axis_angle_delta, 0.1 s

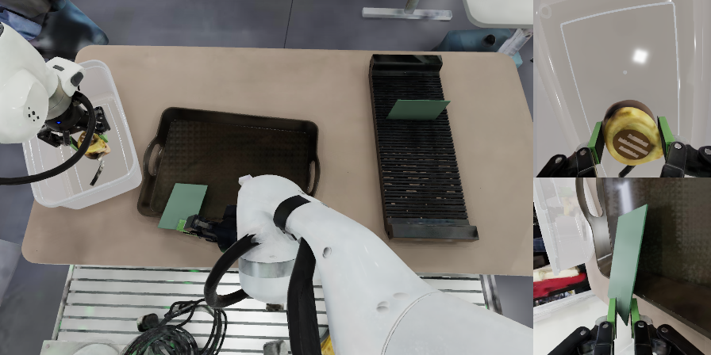R 311 194 47, 21 84 -50, -12 -48 -87, 15. L 514 452 34, 0 0 -100, 40 -92 0, 62. Camera 150 18 759, 37 1 -93, 3 -100 0

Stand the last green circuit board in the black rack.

right position: 0.0 0.0 0.3; rotation: 0.99 -0.16 -0.05 0.1; gripper: 0.0
left position: 0.1 0.0 -0.5; rotation: -0.53 -0.65 -0.55 0.1; gripper: 2.3
